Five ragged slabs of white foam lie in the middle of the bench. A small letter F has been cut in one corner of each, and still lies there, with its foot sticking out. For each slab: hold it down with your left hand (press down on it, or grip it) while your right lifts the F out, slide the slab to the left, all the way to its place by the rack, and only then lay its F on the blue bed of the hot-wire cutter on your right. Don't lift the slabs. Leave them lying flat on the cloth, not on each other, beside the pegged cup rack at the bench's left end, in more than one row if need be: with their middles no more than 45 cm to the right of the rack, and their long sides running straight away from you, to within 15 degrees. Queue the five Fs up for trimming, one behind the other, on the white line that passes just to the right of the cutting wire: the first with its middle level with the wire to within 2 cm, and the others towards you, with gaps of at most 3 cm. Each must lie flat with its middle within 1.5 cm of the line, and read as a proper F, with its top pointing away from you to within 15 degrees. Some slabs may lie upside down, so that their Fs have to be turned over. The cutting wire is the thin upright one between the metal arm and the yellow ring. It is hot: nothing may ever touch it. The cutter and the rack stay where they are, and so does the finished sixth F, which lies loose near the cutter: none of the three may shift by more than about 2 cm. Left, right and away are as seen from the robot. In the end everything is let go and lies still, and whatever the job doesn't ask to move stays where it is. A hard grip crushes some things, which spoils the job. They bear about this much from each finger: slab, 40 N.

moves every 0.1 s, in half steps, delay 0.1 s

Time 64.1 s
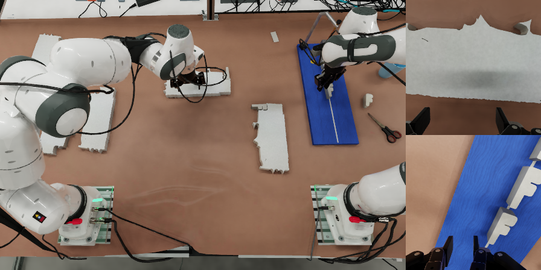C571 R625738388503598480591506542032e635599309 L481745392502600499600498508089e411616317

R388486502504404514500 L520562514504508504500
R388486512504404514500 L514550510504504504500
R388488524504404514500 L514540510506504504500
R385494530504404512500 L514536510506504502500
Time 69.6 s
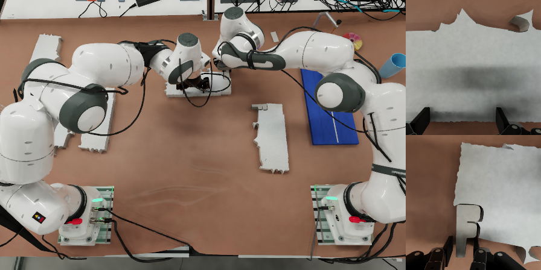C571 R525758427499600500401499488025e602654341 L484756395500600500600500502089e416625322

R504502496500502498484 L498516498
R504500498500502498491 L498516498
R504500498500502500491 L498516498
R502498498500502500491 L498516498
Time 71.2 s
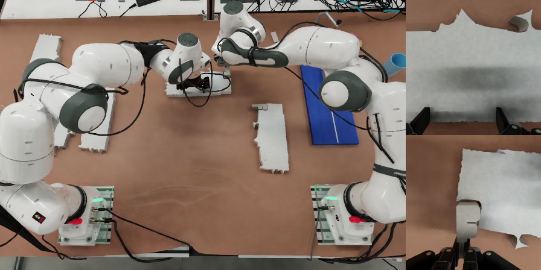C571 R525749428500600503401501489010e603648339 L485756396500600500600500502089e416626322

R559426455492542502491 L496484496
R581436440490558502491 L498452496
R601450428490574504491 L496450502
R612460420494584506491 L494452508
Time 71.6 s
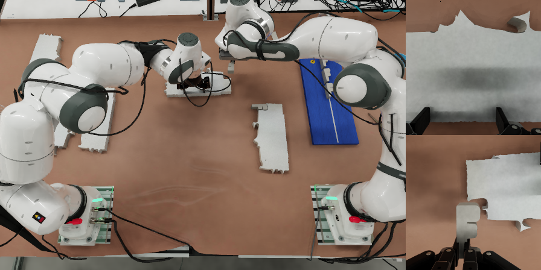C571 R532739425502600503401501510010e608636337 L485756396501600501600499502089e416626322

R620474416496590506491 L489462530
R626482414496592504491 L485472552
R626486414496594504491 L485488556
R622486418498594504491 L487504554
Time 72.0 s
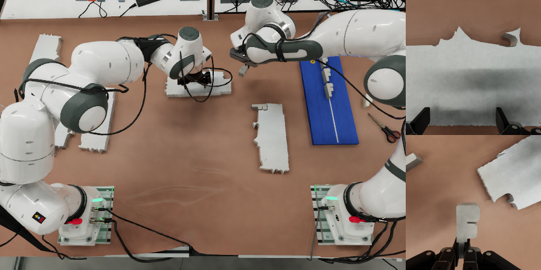C571 R550737416501600501415501553010e617620330 L486752401500600502600500504089e416627323

R616484422498594504491 L491520534
R612482424500594504491 L492528518496504500500
R609480426500594504491 L494524506496504500500
R607480428500594506491 L494514502
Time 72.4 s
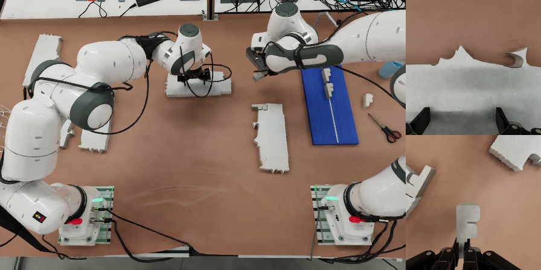C571 R569737406502600500450501587010e624608321 L485756406500600501600500505089e417632326

R605480432500594506491 L492514500
R605480434502594506491 L492516500
R603480438502594504491 L492516500
R601480438504594504491 L492516500
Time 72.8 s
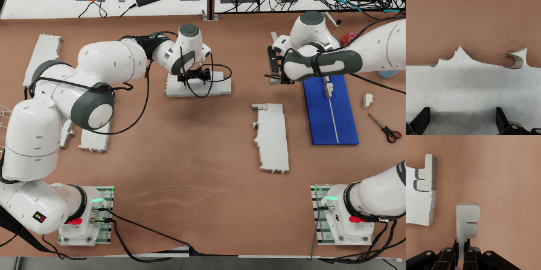C571 R587737396503600499497501600010e628600311 L485756406500600501600500505089e417632326

R599478440504594506491 L492516500
R599478442504594506491 L492516500
R601478442504594506491 L482508492496500500500
R601478444504594504491 L472498485496496498500
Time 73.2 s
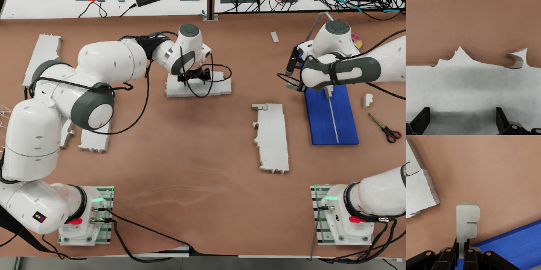C571 R605737386503600499545500589010e631595301 L485756406500600501600500505089e417632326

R599478446504594504491 L458498475496490496500
R597478448504594504491 L443498463496484496500
R597484452506594506491 L427498453496480494500
R599488454506592504491 L413500440494478496500
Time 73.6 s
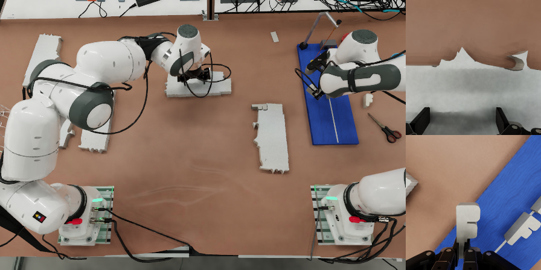C571 R622737376503600498582499557010e634591292 L485756407502600503600498508089e416630325

R589502460506584504491 L403502428492478498500
R577512466506574504491 L402502420490476500500
R556526479506558504491 L402502416488476500500
R540536491506546504491 L406502414488474500500
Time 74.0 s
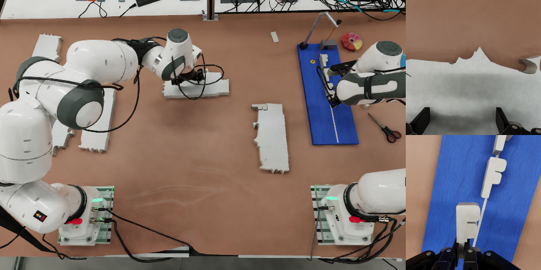C571 R638740367502600498598498518010e637590286 L478756404503600506599496516089e413624323

R520534504504528504491 L414502420488478500500
R504534516504514504491 L423502426488480502500
R495524526502506504491 L437508437488486504500
R493516530 L451514447490490504500
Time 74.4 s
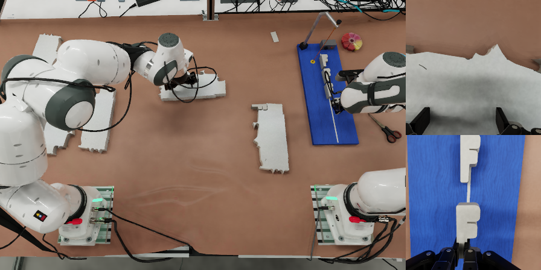C571 R642745363502600499600498503010e638590287 L471756399503600505597496525089e410620321

R493508532 L461514453490492504500
R495500532 L465512455490494504500
R495498534 L465512455490494504500
R495498534 L465512455490494504500
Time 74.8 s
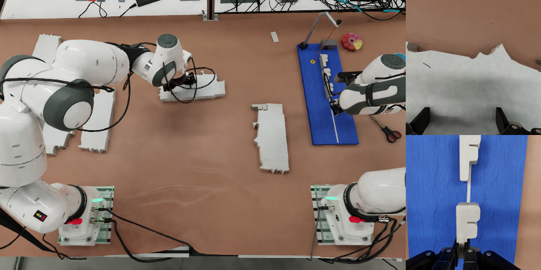C571 R642746362502600499600499503010e638591290 L469756398502600504596497526089e410619320

R495498532 L465512455490494502500
R496500524 L465512455490494502500
R496504514 L465512455490496502500
R496504504 L465512455490496502500
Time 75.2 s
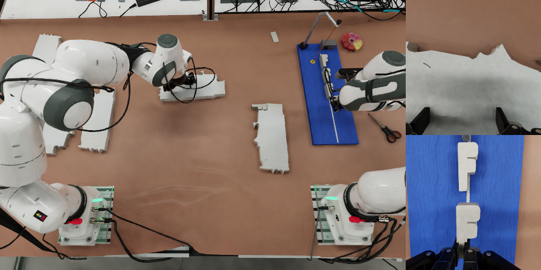C571 R642746366501600501600499501010e639591291 L469756398502600504596497526089e410619320

R496502498 L465512455490496502500
R496498496 L465512455490496502500
R496496496 L465512455490496502500
R498494496 L465512455490496502500
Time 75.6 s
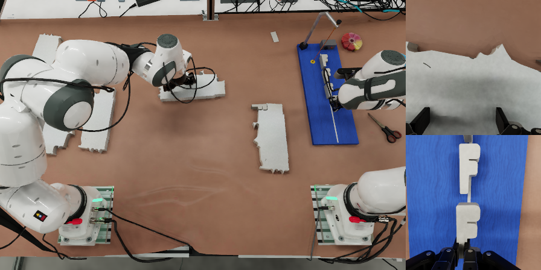C571 R642747367500600500600500502010e639592293 L469756398502600504596497526089e410619320

R498494496 L465512455490496502500
R500494496 L465512455490496502500
R500494496 L465512455490496502500
R500496496 L465512455490496502500
R500496496 L465512455490496502500
R500500500 L500500500500500500500
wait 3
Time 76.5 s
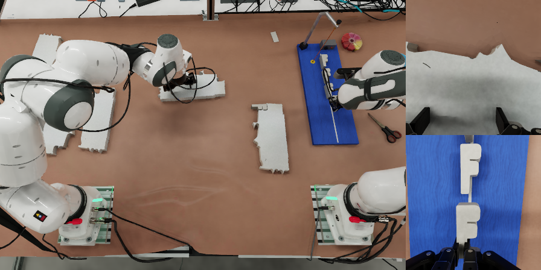C571 R642747367500600500600500502010e639592293 L470756398502600505596497526089e410619320

hold
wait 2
L498476500
L498452500
L520444482496504500500
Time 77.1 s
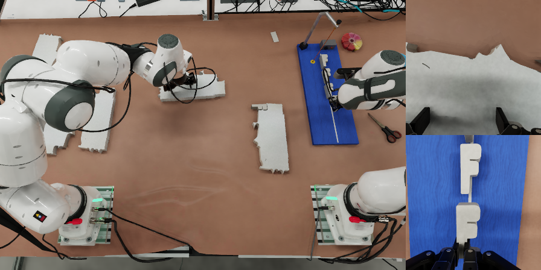C571 R642747367500600500600500502010e639592293 L470756399502600505597497526089e411619320

L541438463492508500500
L569442435488514500500
L592450416484520500500
L602456406482522502500
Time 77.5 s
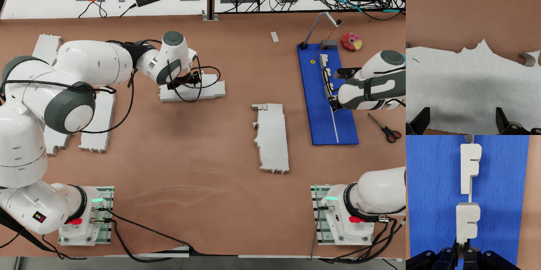C571 R641747367500600500600500503010e639592293 L476752396502600504597497523089e412619318

L606462406482524502500
L594470420482522502500
L583478434484520500500
L553504459486514500500
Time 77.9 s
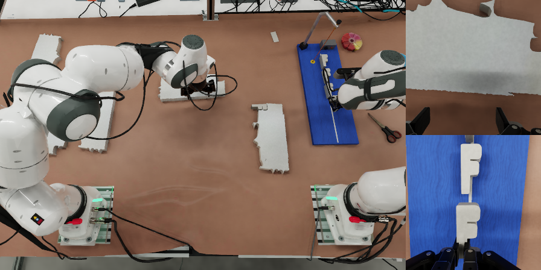C571 R641747367500600500600500503010e639592293 L492748383501600498599499512089e416619316

L526526479490508500500
L506544490492504500500
L498552494492504500500
L500544498494504498500
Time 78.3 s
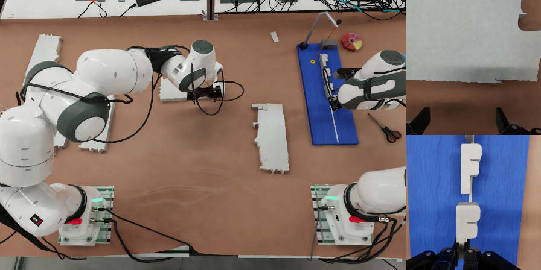C571 R641747367500600500600500503010e639592293 L497753379500600494600501509089e420623317

L502534500
L502514502
L502496502
L502486502
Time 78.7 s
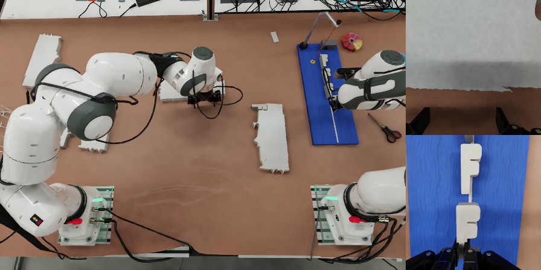C571 R641747367500600500600500503010e639592293 L497761379500600493600501509089e422628319

L500480502
L500482500
L496486496
L496490492
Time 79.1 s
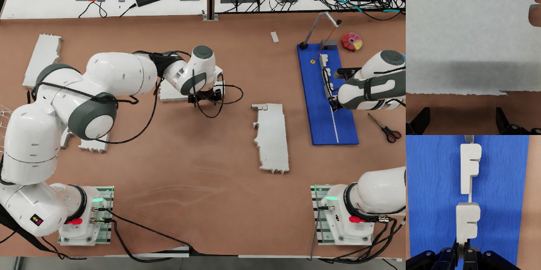C571 R641747367500600500600500502010e639592293 L498761381501600494600500507089e422628320

L496494488
L494500502
L494506518
L495508546498492502500
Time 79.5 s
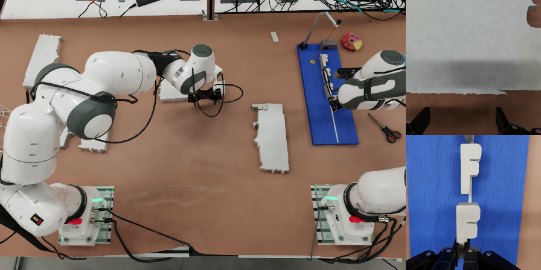C571 R641747367500600500600500502010e639592293 L497760381501600493600499507089e421628320

L499510568498484504500
L506514598498466502500
L512520618498452500500
L509526636498436498500
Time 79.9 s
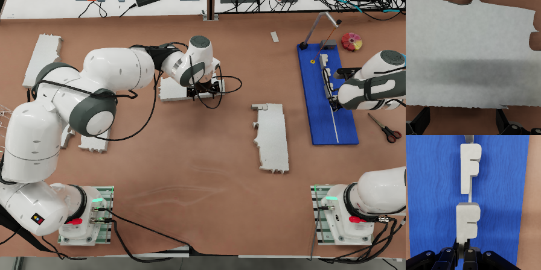C571 R641747367500600500600500502010e639592293 L496758389502600491599500516089e420631323

L505528646496428498500
L487528652496424498500
L475526654498422496500
L455524651498422496500
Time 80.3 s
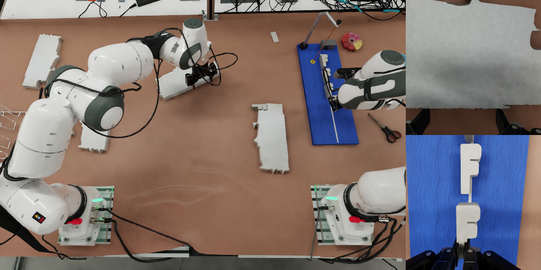C571 R641747367500600500600500502010e639592293 L494758409507599490588498548089e420643330

L441520647498422498500
L423518637498424498500
L411516628498428498500
L394516610498434498500
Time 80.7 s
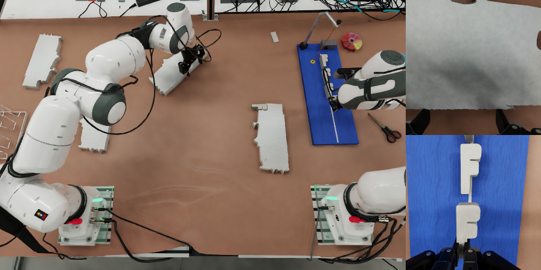C571 R641747367500600500600500502010e639592293 L483758430514599492564497577089e415653336

L380516596496440498500
L366516581496446502500
L361516573496448506500
L367516563498452510500
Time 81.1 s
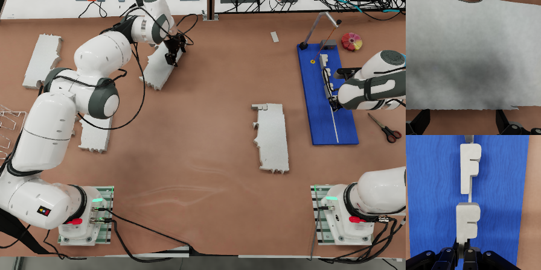C571 R641747367500600500600500502010e639592293 L464758444518598495539497592089e407657341

L377518554498454512500
L403518540498462512500
L425518531498470510500
L460518519498480508500
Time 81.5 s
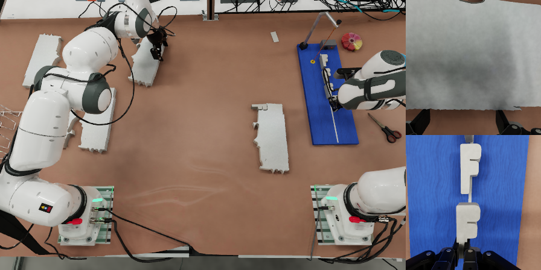C571 R641747367500600500600500502010e639592293 L445758453516599497520500598089e401657344

L484518512500486506500
L498518506500490506500
L504518504500492506500
L504518504502494506500
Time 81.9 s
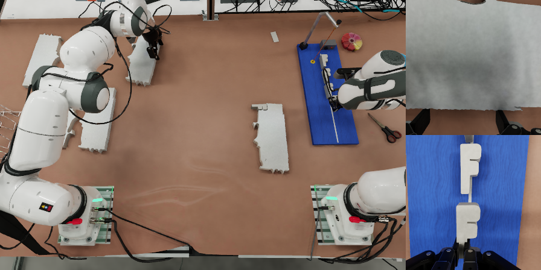C571 R641747367500600500600500502010e639592293 L441758454516599497515501599089e399658344

L502518504502494506500
L502518504502496506500
L500512506
L500506506
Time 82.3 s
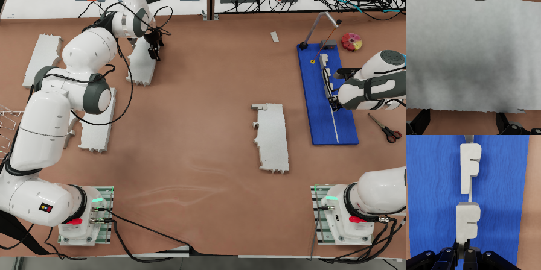C571 R641747367500600500600500502010e639592293 L441760454514599497513501599089e400659344

L498502506
L496498504
L496496502
L496498502
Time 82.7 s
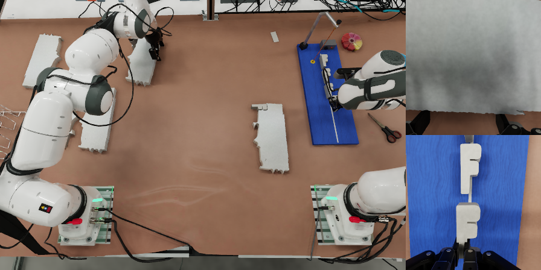C571 R641747367500600500600500502010e639592293 L441761454513599498513501599089e401660344

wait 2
L498492486
L497486474
L497484458
L497480442
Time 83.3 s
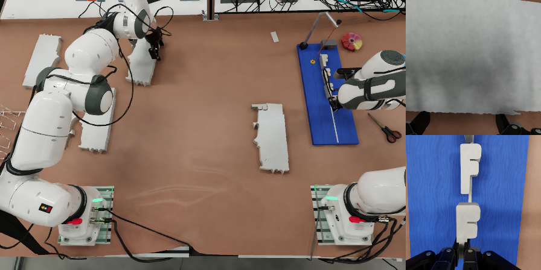C571 R641747367500600500600500502010e639592293 L441761455513599500512499599089e401659344

L483480448
L467480457
L437484473496500502500
L410488486498500504500
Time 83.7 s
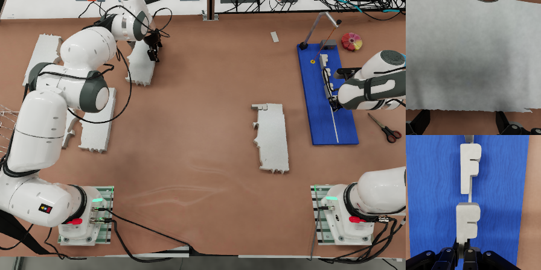C571 R641747367500600500600500502010e639592293 L439759452512599500511499599089e400652343

L376492498498498506500
L354494501498496508500
L340494501498494508500
L336492501498496508500
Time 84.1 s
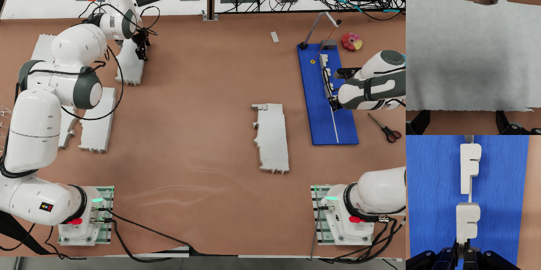C571 R641747367500600500600500502010e639592293 L421759454508600500507499600089e395649344

L338492497498496508500
L340492495498498510500
L342496491498498510500
L342498489496500510500
